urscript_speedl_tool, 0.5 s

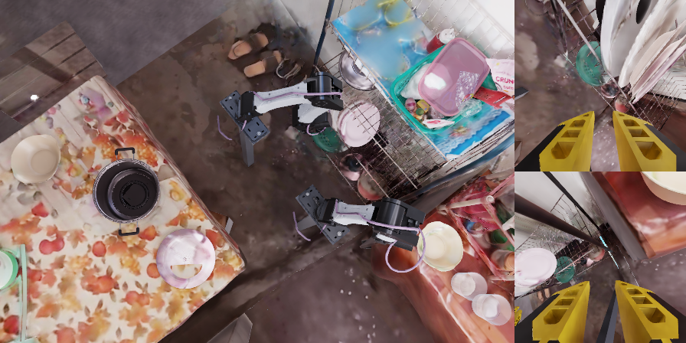R 505 1429 100, 45 83 33, 14 30 -94, 33. L 262 1548 517, 43 87 23, 90 -43 -6, 23. Camera 1683, 0 98 20, 100 0 0

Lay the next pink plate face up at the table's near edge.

speedl(in_tool([0.159, 0.191, -0.036, -0.16, 0.58, 0.84]), a=5) # right
rq_move(163) # right
speedl(in_tool([-0.072, 0.114, 0.062, -0.49, 0.36, 0.57]), a=5) # left
rq_move(194) # left
